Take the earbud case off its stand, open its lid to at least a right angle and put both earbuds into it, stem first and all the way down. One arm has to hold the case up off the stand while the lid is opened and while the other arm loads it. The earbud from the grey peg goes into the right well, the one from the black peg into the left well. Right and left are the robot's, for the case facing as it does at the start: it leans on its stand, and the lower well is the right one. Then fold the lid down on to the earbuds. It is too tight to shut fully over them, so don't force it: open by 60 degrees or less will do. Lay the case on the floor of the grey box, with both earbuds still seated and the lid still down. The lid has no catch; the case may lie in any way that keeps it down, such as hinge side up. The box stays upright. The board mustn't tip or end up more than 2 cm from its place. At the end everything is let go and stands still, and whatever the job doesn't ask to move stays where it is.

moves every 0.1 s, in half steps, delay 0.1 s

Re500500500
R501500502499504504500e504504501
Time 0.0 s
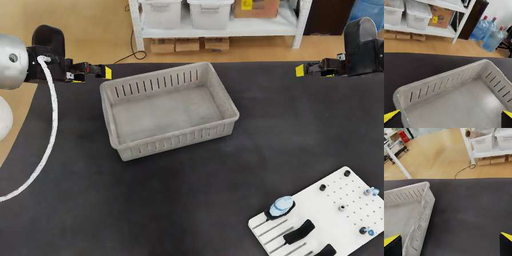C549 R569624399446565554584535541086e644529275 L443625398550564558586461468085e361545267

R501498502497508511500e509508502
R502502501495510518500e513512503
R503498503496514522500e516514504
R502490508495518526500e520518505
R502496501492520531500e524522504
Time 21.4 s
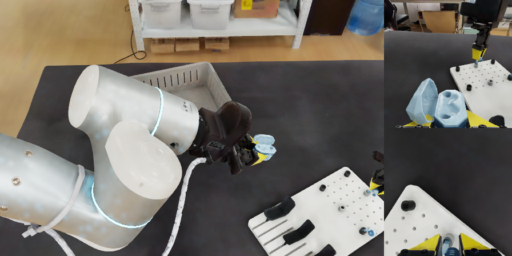C549 R603662343480597515589524461016e674591287 L536638350580559515519500402023e395554301

R499490502496500495490
R497476503496500495490
R495464505496500493490
R491440506488502485490
R486420510480504479490
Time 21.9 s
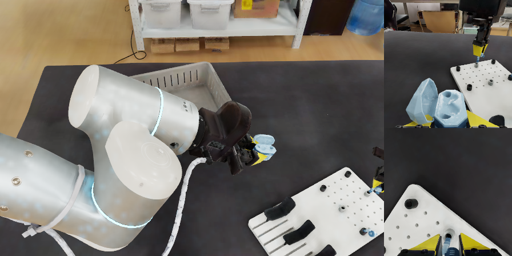C549 R603657342486599509590516460016e671588291 L536638350580559515519500402023e395554301

R458432520485518490490
R440454525490532503490
R440470514491536506490
R442474514492538508490
R439474511494536510490
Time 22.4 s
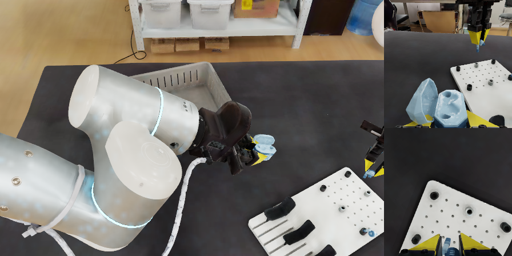C549 R593645344490599499578507438015e658584302 L536638350580559515519500402023e395554301

R441474512494536510490
R441474510494534510490
R439476511494536510490
R439476511492536510490
R441476510492536510490
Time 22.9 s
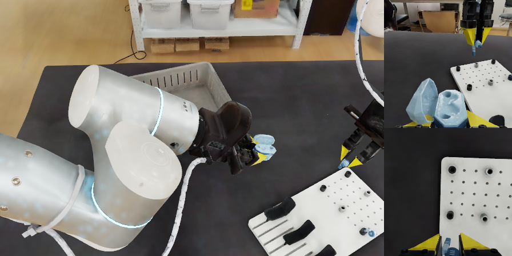C549 R579639346480598498551508414015e652582306 L536638350580559515519500402023e395554301

R441476512494536508490
R441474510494534508490
R438472509494534510490
R441474510494536510490
R442474509494536510490
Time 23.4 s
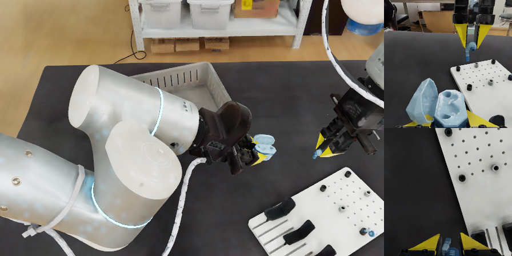C549 R565634348472596500518505402015e645580309 L536638350580559515519500402023e395554301

R440474508494536510490
R444476507494532508490
R452480505496526507490
R460484507497522505490
R469490500499512502490
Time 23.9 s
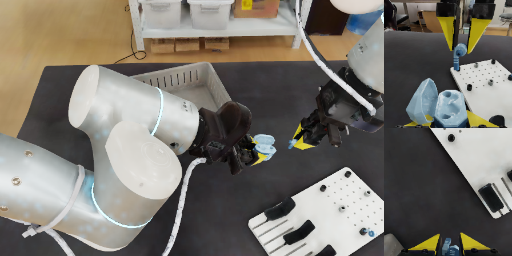C549 R552629350465594504487499401015e640577311 L536638350580559515519500402023e395554301

R472494497
R476498496500502500490
R481498497
R482498496
R485500498501500502490
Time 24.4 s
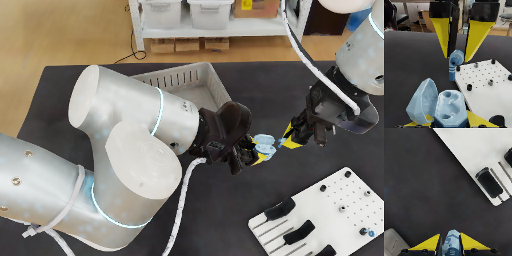C549 R547628350464593505482499402015e637575312 L536638350580559515519500402023e395554301

R485500498
R487498497498502501490
R487498497
R491498498
R498498499
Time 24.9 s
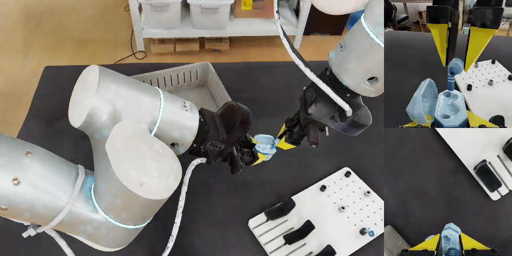C549 R544629350464593505481498402015e635575313 L536638350580559515519500402023e395554301

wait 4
R501500502508500498490
R501506504515498494490
R500506500511496495490
R497508497
R498512501
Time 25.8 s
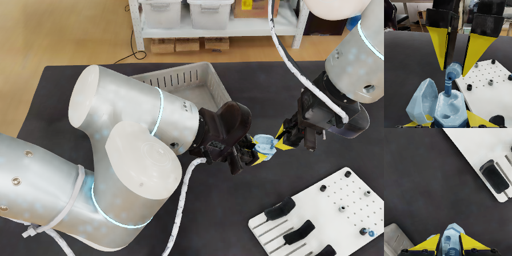C549 R544630350466593511482505402015e635573312 L536638350580559515519500402023e395554301

R498512499
R496514499
R496514499
R496516499
R498514499
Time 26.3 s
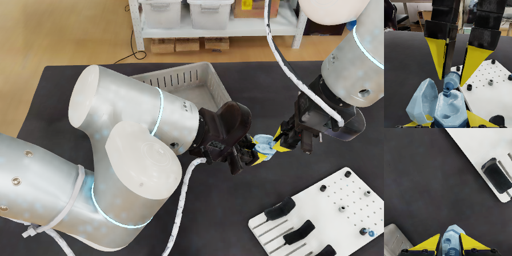C549 R543632351466593511482505402015e635574312 L536638350580559515519500402023e395554301

R499510498
R499506498
R500504500
R500504500
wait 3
R499502496500500500514
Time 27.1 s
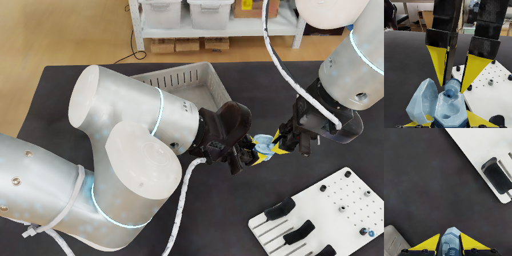C549 R542633350466593511482505402015e634574313 L536638350580559515519499402023e395554301

R498502494500500500507
R500500494
hold
R508478500
R515458502
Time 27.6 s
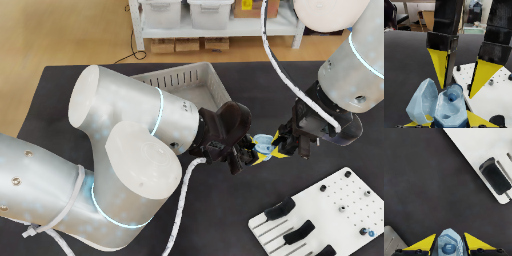C549 R542634349466594510482505402022e635574312 L536638350580559515519499402023e395554301

R541464507505500496510
R563480510513498494510
R559494505511498493506
R553508481509498494500
R552520463510498491500
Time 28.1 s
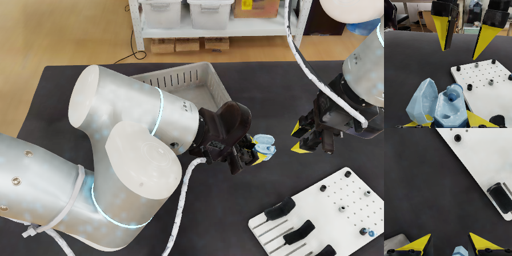C549 R553630350470594516484511402031e641571308 L536638350580559515519499402023e395554301

R557526451510496491500
R541514462507494494500
R541514460507496494500
R544520457508496492500
R551524445509494489500
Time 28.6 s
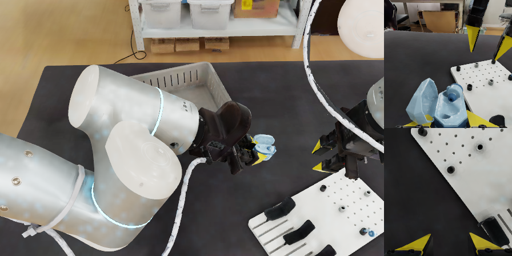C549 R564636342476595522487519403031e651568301 L536638350580559515519499402023e395554301

R536516459507496494500
R538516457507496494500
R546522454510498491500
R553526444511496489500
R538516457506494492500
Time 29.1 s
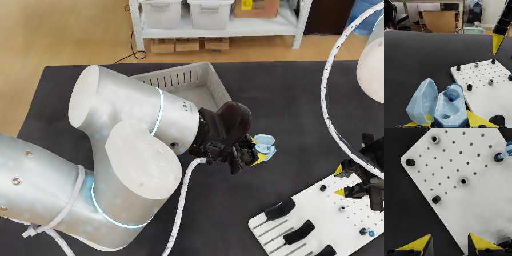C549 R574642332482594529490527404031e659564293 L536638350580559515519499402023e395554301

R538518458506494492500
R544522457509498494500
R546524448508496492500
R540518456506496492500
R532514466507496494500
